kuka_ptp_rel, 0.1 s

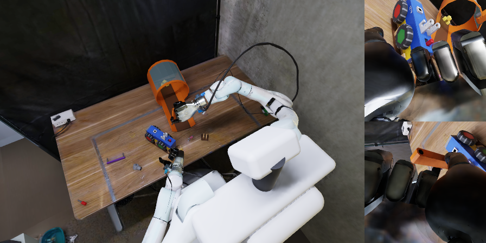R joints -15 -52 -35 -124 -75 53 1, 472 31 284, 45 28 -85, 16 -96 -23, 16, tips 37 -144 241, 38 -168 240, 32 -137 143, 51 -142 133, 63 -143 118. L joints 99 56 4 -156 151 -35 -9, 363 159 142, 90 31 -30, 28 -95 -14, 61, tips -48 131 237, -49 203 237, -17 148 143, 1 156 132, 19 160 122. Camera -127 333 1249, 48 -28 -83, -50 -86 0

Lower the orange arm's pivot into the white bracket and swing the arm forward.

R: PTP_REL {A1 1.09, A2 1.53, A3 -1.90, A4 0.84, A5 -4.30, A6 0.50, A7 -2.34}
R: GRIP(0.0)
L: GRIP(63.0)
